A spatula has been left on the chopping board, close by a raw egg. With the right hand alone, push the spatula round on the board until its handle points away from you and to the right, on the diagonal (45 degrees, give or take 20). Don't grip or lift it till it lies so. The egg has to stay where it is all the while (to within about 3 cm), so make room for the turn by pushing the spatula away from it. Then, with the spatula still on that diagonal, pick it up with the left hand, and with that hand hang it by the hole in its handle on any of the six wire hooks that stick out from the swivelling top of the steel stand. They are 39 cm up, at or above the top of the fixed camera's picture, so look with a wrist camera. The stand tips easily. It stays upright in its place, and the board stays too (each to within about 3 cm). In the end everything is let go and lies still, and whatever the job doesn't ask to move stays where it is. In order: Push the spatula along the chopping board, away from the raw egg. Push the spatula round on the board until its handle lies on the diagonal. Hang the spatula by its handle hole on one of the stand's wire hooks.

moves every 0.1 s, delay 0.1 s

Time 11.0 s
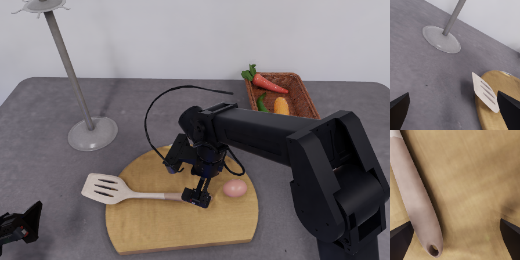C546 R505652348490599507530496595088 L416628319516530594588452500088

R496499528499481499500
R493499526499481500500
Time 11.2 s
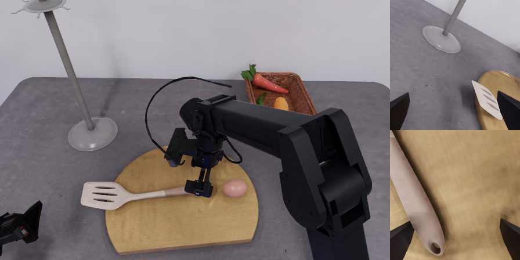C546 R504652354490599506519496598088 L416628319516530594588452500088

R491499525499481500500
R489500522499482500500
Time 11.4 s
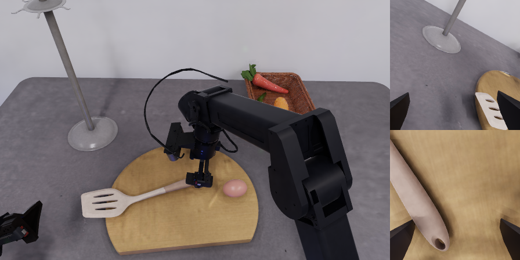C546 R502652360489599505508496600088 L416628319516530594588452500088

R488500519499483500500
R489500514499486501500 L509497504498504503500
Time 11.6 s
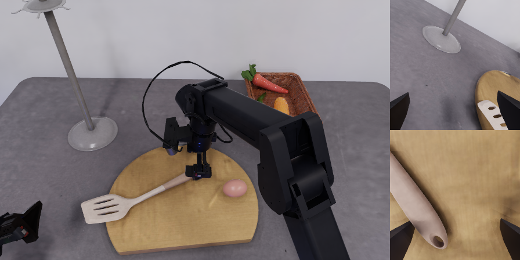C546 R500651365489599505497495600088 L416628319516530594588452500088

R490499510500488501500 L518494508496508506500
R490499509501489501500 L526487513495511510500
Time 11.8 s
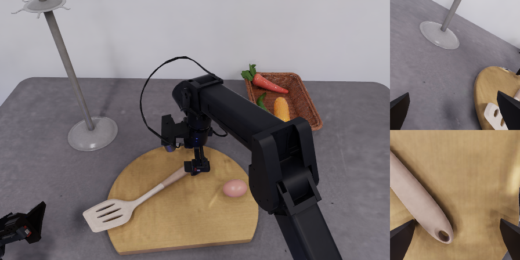C546 R498651369488599504489494599088 L418628319519533592588453499088

R490499508501490502500 L529484516495512512500
R494500503500494501500 L531484517495513513500
